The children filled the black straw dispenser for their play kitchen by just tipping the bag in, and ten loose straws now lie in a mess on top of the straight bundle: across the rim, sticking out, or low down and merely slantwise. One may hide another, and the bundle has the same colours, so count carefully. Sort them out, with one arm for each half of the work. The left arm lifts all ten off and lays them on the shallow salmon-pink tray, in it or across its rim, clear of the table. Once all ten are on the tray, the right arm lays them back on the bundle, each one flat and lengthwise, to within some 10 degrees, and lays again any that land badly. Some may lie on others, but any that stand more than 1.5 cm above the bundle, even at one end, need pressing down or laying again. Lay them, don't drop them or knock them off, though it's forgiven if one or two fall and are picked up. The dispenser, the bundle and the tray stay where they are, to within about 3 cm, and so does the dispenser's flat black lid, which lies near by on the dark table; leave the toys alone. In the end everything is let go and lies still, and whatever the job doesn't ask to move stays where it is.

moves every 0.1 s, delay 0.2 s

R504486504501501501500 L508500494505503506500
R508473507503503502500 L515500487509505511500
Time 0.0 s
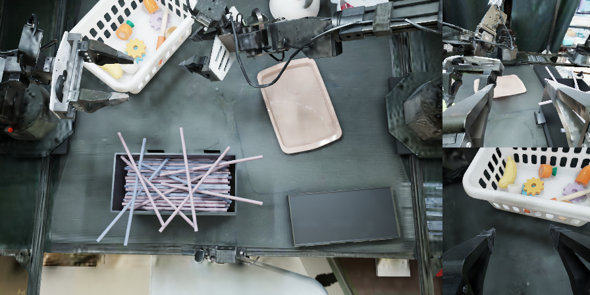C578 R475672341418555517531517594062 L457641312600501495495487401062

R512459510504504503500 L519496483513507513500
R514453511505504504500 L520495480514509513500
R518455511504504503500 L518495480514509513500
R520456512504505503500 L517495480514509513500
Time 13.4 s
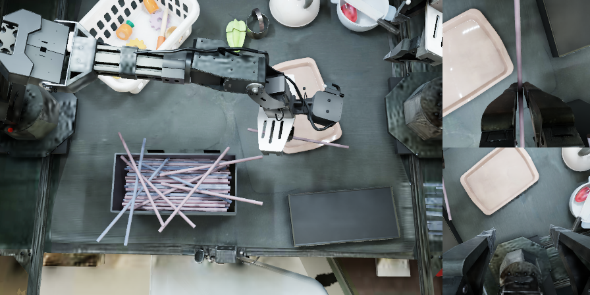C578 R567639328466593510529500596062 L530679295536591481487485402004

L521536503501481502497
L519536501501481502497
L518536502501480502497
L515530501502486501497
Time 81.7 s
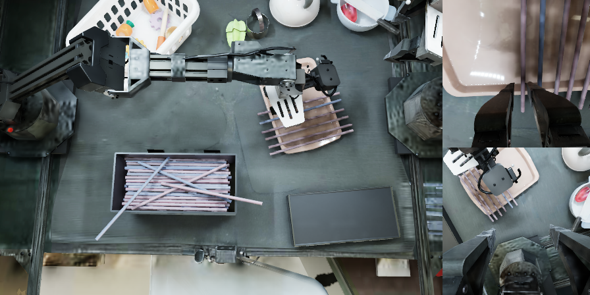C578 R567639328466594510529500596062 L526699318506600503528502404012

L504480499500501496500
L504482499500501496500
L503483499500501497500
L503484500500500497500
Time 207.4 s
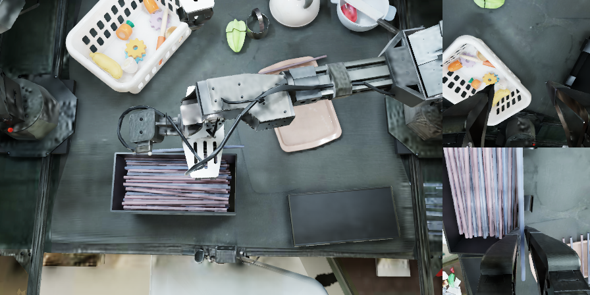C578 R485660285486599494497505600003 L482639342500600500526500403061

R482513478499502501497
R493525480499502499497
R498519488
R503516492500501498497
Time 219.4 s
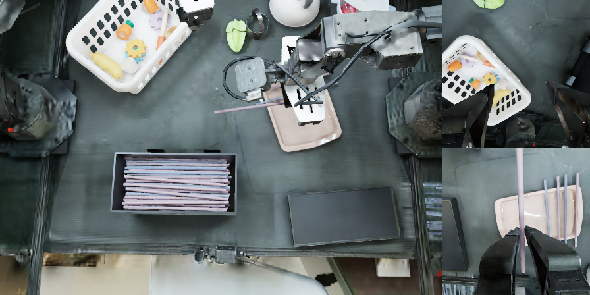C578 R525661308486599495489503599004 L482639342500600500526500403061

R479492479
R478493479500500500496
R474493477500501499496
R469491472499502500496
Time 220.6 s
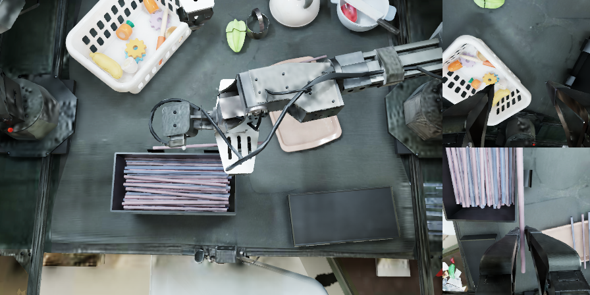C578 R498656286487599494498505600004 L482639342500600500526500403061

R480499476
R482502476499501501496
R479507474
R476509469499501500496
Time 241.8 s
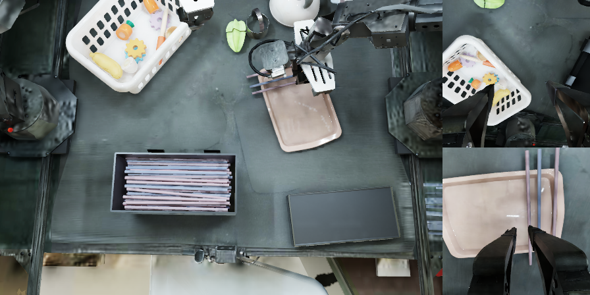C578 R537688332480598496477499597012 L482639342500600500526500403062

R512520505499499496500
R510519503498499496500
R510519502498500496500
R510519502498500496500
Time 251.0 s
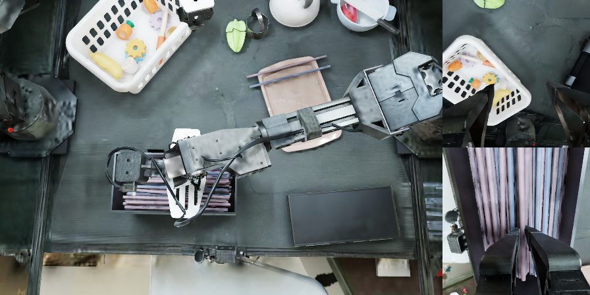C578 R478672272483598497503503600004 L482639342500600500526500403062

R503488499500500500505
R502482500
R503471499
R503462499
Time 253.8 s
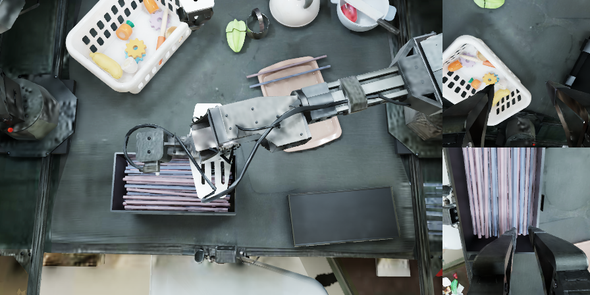C578 R491660282482598497497502600013 L482639342500600500526500403062

R523511528501498498500
R527510534501498498500
R520510528
R520512528500499498500
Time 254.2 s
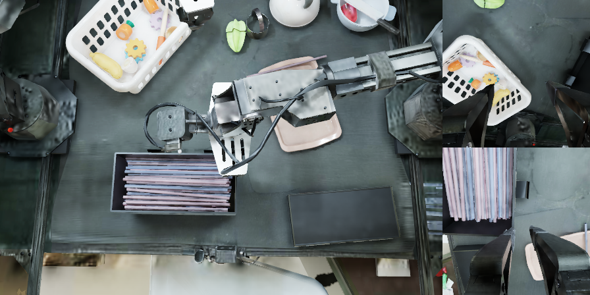C578 R498660291482598497494502600016 L482639342500600500526500403062

R524515529501497498500
R527516534501497498500
R520514527
R520518526
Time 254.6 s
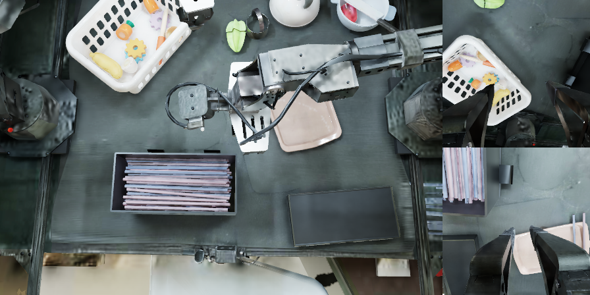C578 R506661300481598497490501599016 L482639342500600500526500403062

R522520528500498498500
R527523532500498498500
R520520526
R520522523500499497500
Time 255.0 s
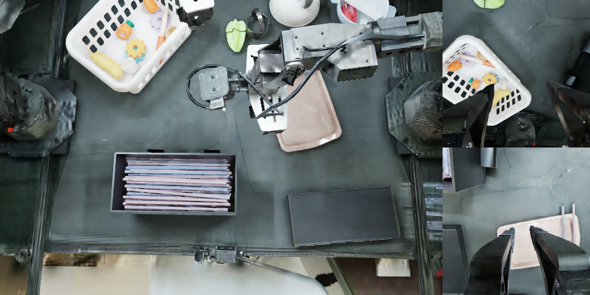C578 R513664309481598497487501599016 L482639342500600500526500403062

R522527524500498497500
R525530529500498497500
R520526524500499497500
R520528522500499497500
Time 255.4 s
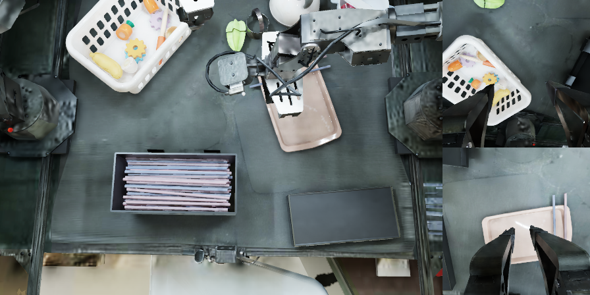C578 R520669317481598497484500599016 L482639342500600500526500403062

R522532522500498497500
R525536526500498496500
R520529521500500496500
R520531519499500496500
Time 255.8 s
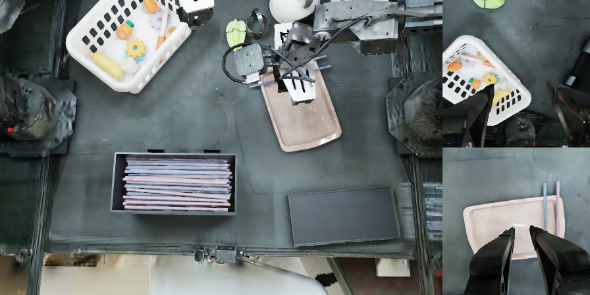C578 R526676324481598497481499598016 L482639342500600500526500403062

R522534521499498497500
R524537525499499497500
R520530519499500496500
R518528515499500496500
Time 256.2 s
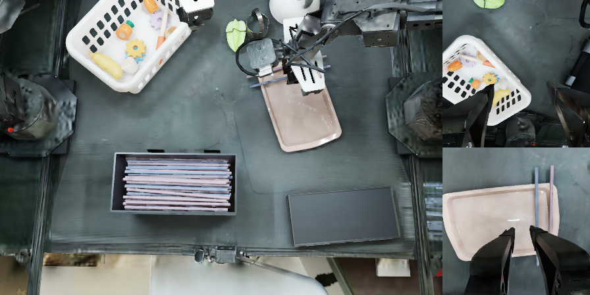C578 R532684332481598497478499598016 L482639342500600500526500403062

R517526512499499496500
R517527512498500496500
R515525510498500496500
R515524508498500496500
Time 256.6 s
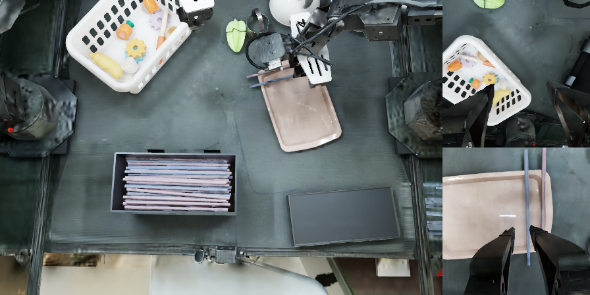C578 R535688336480598498476497597016 L482639342500600500526500403062

R513523506498500495500
R512522505498501495500
R512521504498501495500
R513521504497500495500
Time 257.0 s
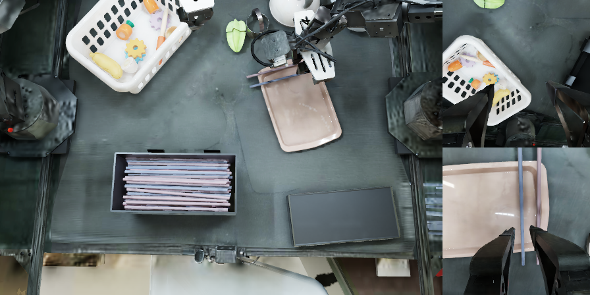C578 R537691339480598498476497597016 L482639342500600500526500403062

R513521505497500495500
R512520503497501495500
R510518501498501495500
R508516499498501495500
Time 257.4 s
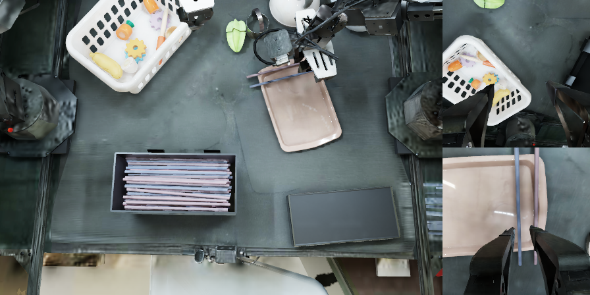C578 R539693341480598498475497597016 L482639342500600500526500403062

R508515499498500495500
R508515499497500495500
R509516498497500495500
R507511499498501497500
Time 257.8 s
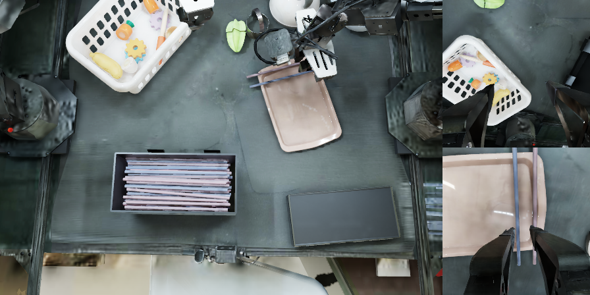C578 R539694341481598497475498597016 L482639342500600500526500403062

R505506500
R501503500
R501502500
hold
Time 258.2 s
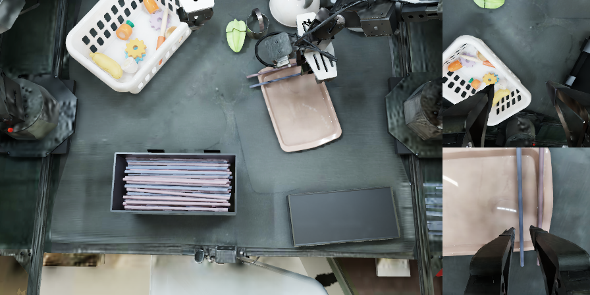C578 R541696341483599496476500597016 L482639342500600500526500403062

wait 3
R500512501
R499523501
R500524500
R501518500
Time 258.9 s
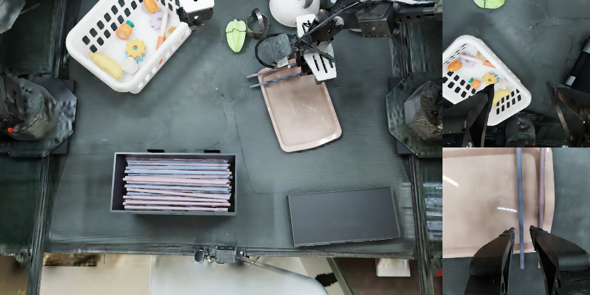C578 R541700341483599496475500597016 L482639342500600500526500403062

R500509500
R500503500
hold
R500499500
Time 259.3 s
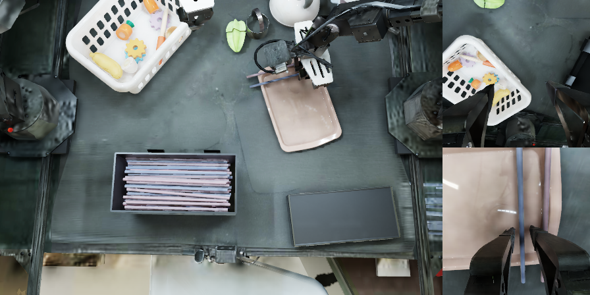C578 R541705341483599496476500597016 L482639342500600500526500403062

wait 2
R500498500500499500484
R500499500500499500484
R500492500500500500494
R499486500
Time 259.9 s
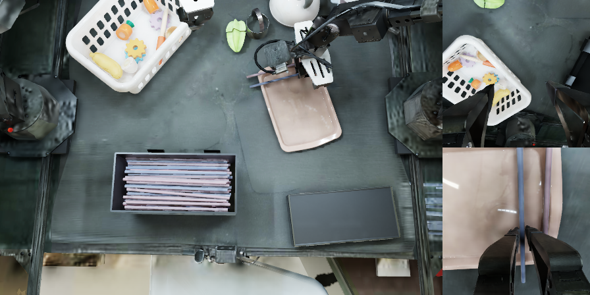C578 R541705341484599496475500597004 L482639342500600500526500403062

R498464501
R496445502
R496457502
R497477502
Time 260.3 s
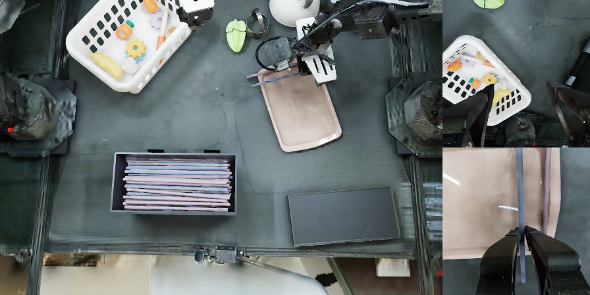C578 R542696340485599495475501597004 L482639342500600500526500403062

R497491502
R496493502
R496494502
R496494502
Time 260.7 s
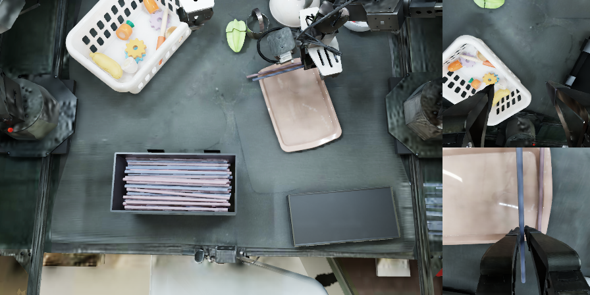C578 R542691340485599495475501597004 L482639342500600500526500403062

R497496502
R499498501
hold
hold
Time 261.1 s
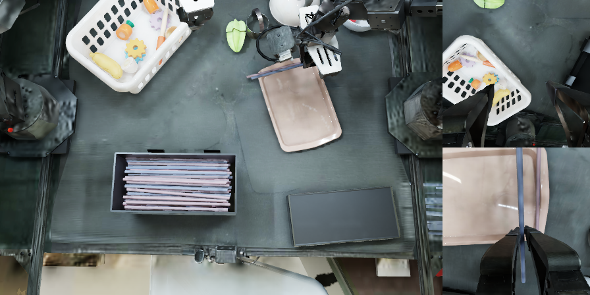C578 R541690341484599496475500597004 L482639342500600500526500403062

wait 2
R490494490500501500497
R480489480500503500497
R474486471500502500497
R472487468500501500497
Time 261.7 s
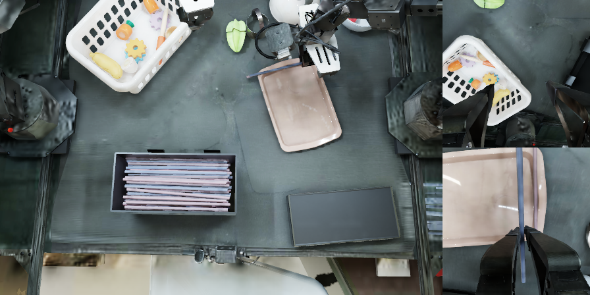C578 R538688339483599497479500598004 L482639342500600500526500403062

R473488471
R474488471500500499497
R474488471499501498497
R473487470
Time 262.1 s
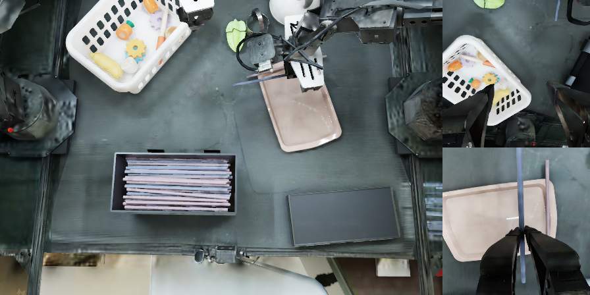C578 R529682329482598497482499598004 L482639342500600500526500403062

R482493479500500499497
R482492479
R478490477500501499497
R473487471500501499497
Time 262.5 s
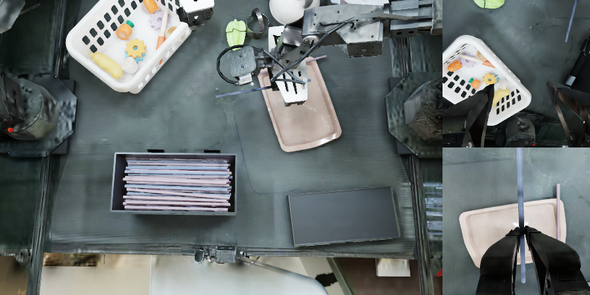C578 R521677322483598498485500599004 L482639342500600500526500403062

R482492478
R481492479500500500497
R477490477500501500497
R473487472500502499497
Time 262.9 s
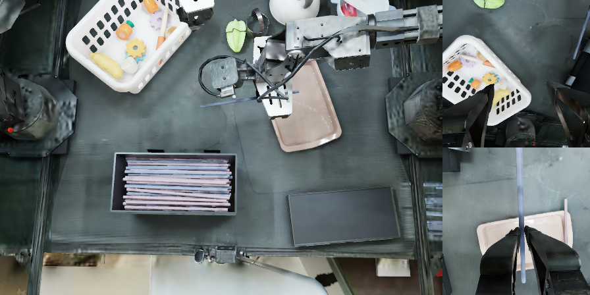C578 R514673314483598498487500599004 L482639342500600500526500403062

R482492477
R481491478
R477490476500501500497
R473487472
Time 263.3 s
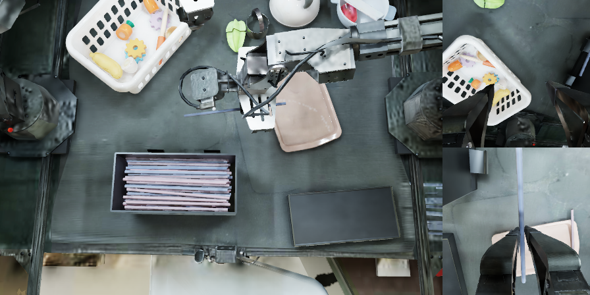C578 R506669307483599498490500600004 L482639342500600500526500403062

R482491478
R482491478500500500497
R477489476500502500497
R473486470
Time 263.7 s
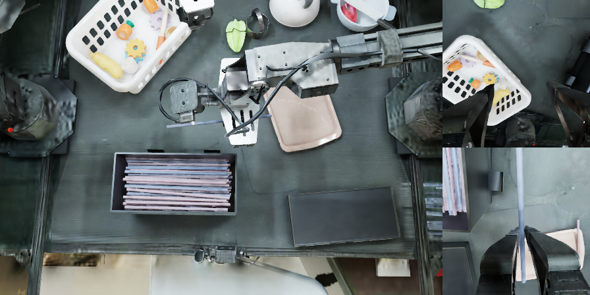C578 R498665300483598498492500600004 L482639342500600500526500403062

R482491477
R482492476501500500497
R477491475501502500497
R473489470500502500497
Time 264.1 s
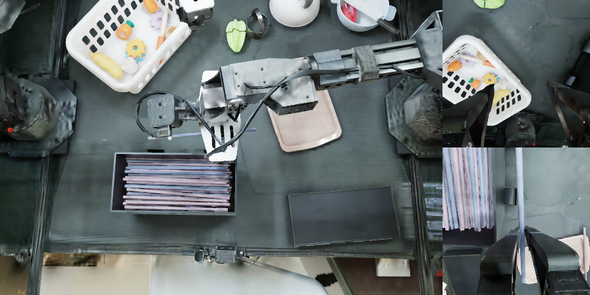C578 R490661293483599499495500600004 L482639342500600500526500403062

R483493476
R483499475500500502497
R479502471500501504497
R477504468499501504497
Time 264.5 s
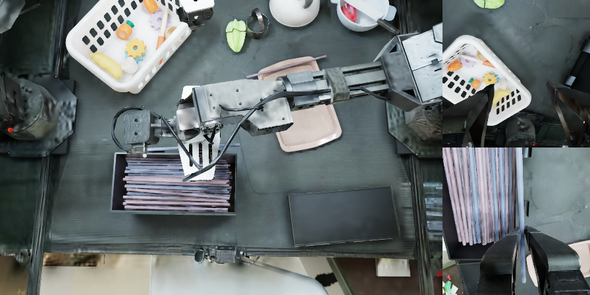C578 R483659285483598499498501600004 L482639342500600500526500403062

R487515471500501501497
R496526477501502499497
R500519486
R504517492501500499497
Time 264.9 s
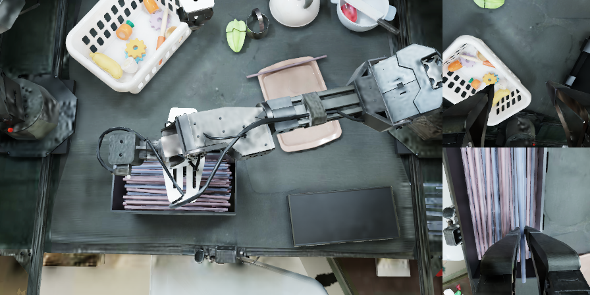C578 R477664277481598499502501600004 L482639342500600500526500403062

R506518495501500498497
R505512496
R504503496
R503498495
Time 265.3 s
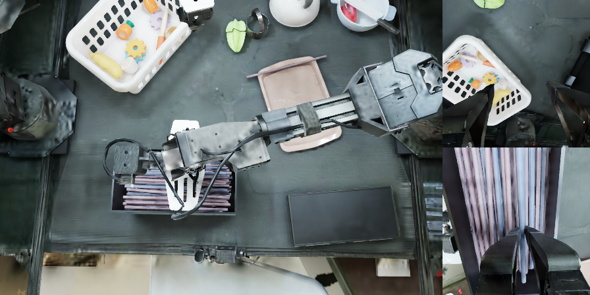C578 R478671276484599500503500600004 L482639342500600500526500403062

R503495496
R503494495500499501514
R502494495500499502509
R503488496500499501505
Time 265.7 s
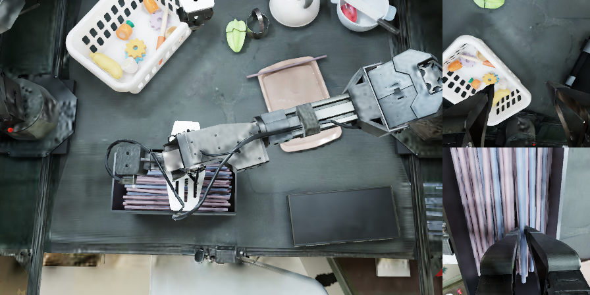C578 R478672276484599501503500600006 L482639342500600500526500403062

R504482497
R505472498
R504461499
R502468500
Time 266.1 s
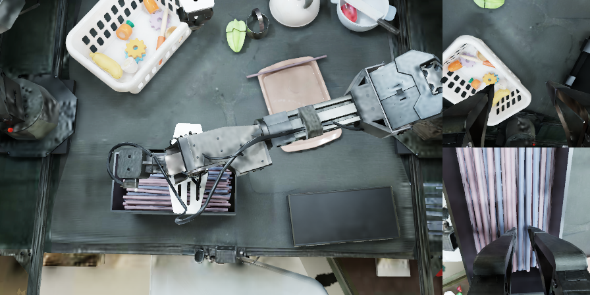C578 R480669275485599501502499600012 L482639342500600500526500403062

R501481500
R499491500
R499492500
R499493500
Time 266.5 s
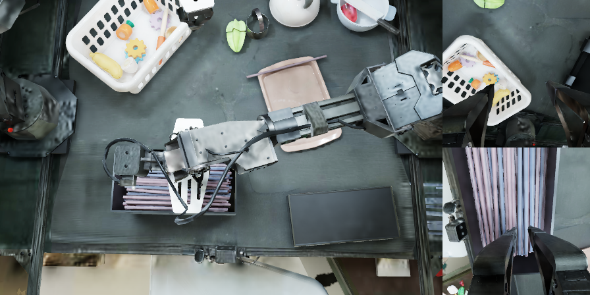C578 R480663275485599501503499600012 L482639342500600500526500403062

R499493500
R499494500
R500495500
R500497499
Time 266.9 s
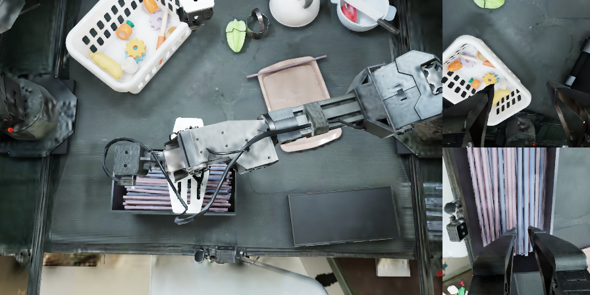C578 R480662275484599501503500600012 L482639342500600500526500403062

hold
hold
hold
R510499512501498500500
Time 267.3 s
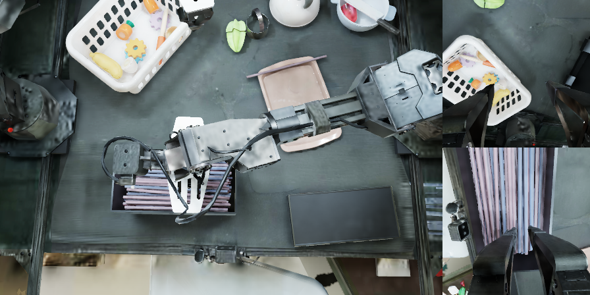C578 R480661275483599501503500600012 L482639342500600500526500403062

R519498523502497500500
R516500522
R517505528502499499500
R522509533502499498500
R526509537502498499500
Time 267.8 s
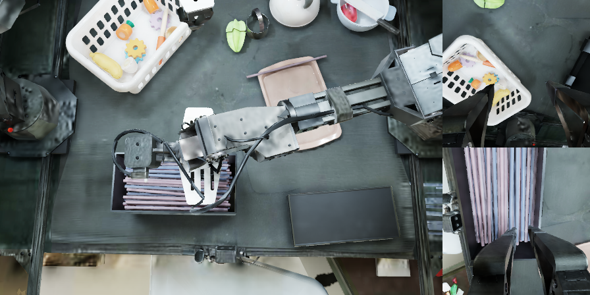C578 R486660280482598501498498600012 L482639342500600500526500403062

R517508527
R518512526502500498509
R523515528502499497509
R527516534502498497505
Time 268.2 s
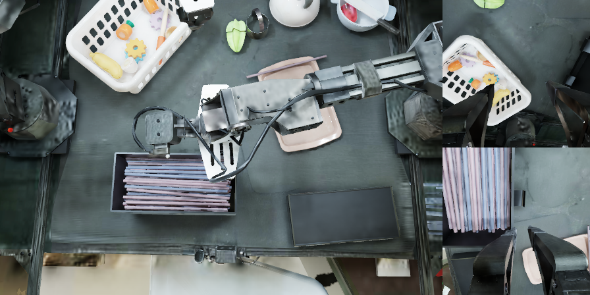C578 R493660289481598502495496600015 L482639342500600500526500403062

R519514529
R519516529502500498500
R523519529502499498500
R527521534502499498500
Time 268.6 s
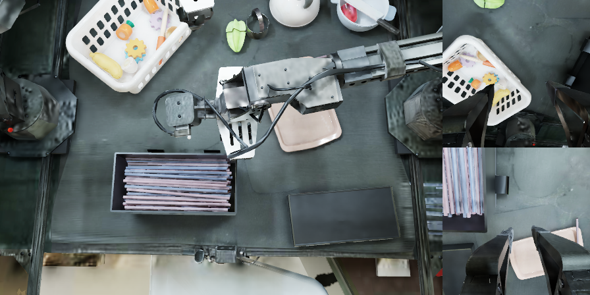C578 R500662298481598504491494599020 L482639342500600500526500403062

R520518527
R520521527501500497500
R523523528501498497500
R527525532502498497500
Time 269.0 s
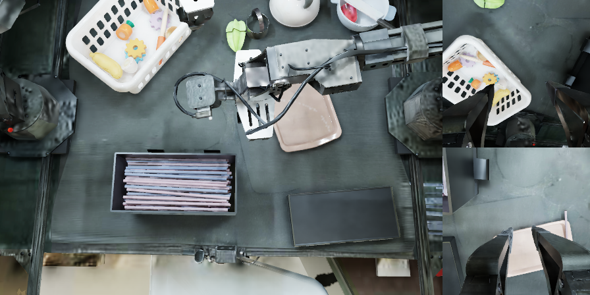C578 R507665307480598505489492599020 L482639342500600500526500403062

R521522526501500497500
R521523524501500496500
R523526526501499496500
R527529531501499497500
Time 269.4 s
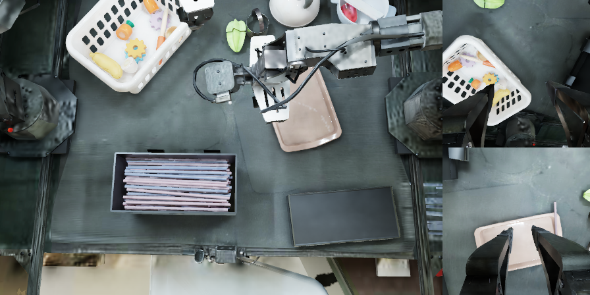C578 R513669316480598507485490598020 L482639342500600500526500403062

R521524525501500497500
R521526524501500496500
R524529524501499496500
R527532529501499496500
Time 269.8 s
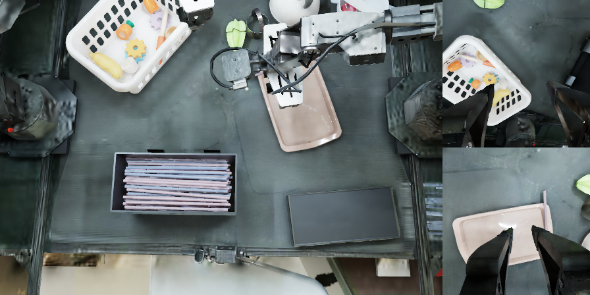C578 R520674324480598508482488598020 L482639342500600500526500403062

R522526523500501497500
R522528522500500497500
R524531523500499496500
R526533526500500496500
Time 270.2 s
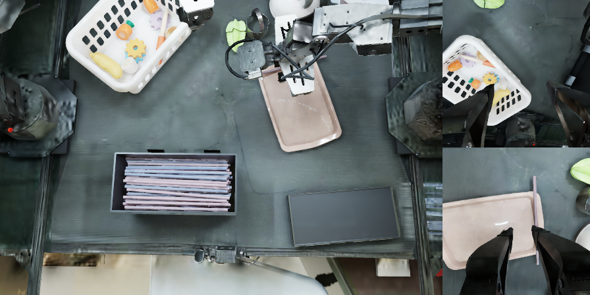C578 R526680333480597510479486597020 L482639342500600500526500403062

R522529520500501496500
R520527517499501496500
R518525513499499496500
R518525514499501496500
